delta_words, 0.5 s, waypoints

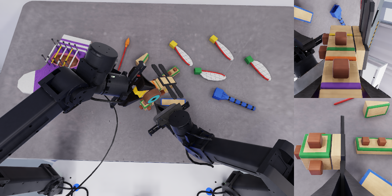R 41 754 287, -48 48 73, 80 -9 59, 5. L 7 558 263, 79 59 15, 54 -79 29, 31. Camera 824, 0 92 39, 100 0 0

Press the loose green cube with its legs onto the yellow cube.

R right 111 up 72 away 35 tipaway 20 cw 5 tipright 28 close 5 L right 0 close 15
